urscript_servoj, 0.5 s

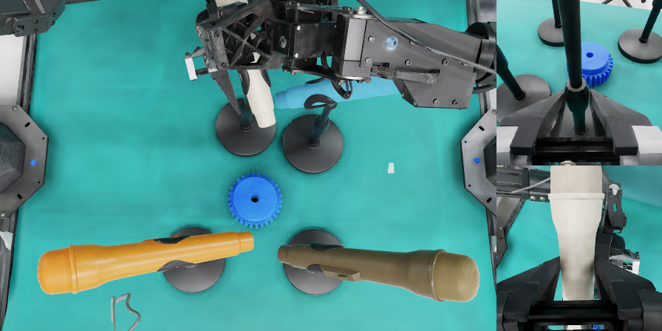R joints -2 8 -13 -35 64 74, 111 23 322, 52 48 -71, 45 -86 -25, 32. L joints 32 36 -5 -61 91 124, 73 13 128, -88 -24 -40, -26 97 0, 23. Camera -161 5 798, 20 1 -98, 1 -100 -1
servoj([-0.0280, 0.1346, -0.2253, -0.6047, 1.1140, 1.2915]) # right
rq_move(137) # right
servoj([0.5538, 0.6214, -0.0827, -1.0714, 1.5895, 2.1720]) # left
rq_move(171) # left

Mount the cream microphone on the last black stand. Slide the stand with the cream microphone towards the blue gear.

servoj([-0.0265, 0.1338, -0.2250, -0.6070, 1.1172, 1.2979]) # right
rq_move(0) # right
servoj([0.5541, 0.6214, -0.0827, -1.0711, 1.5883, 2.1718]) # left
rq_move(255) # left
